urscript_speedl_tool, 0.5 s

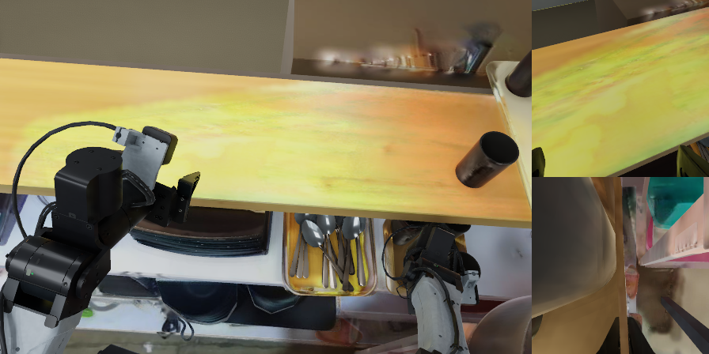R 396 895 184, 44 90 5, -4 7 -100, 4. L -120 561 302, 35 51 78, 92 -1 -40, 83. Camera 942, 4 89 46, 100 -5 0

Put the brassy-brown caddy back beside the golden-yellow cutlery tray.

speedl(in_tool([-0.015, 0.000, 0.029, 0.00, 0.00, 0.00]), a=5) # right
rq_move(255) # right
speedl(in_tool([0.000, 0.000, 0.000, 0.00, 0.00, 0.00]), a=5) # left
rq_move(38) # left
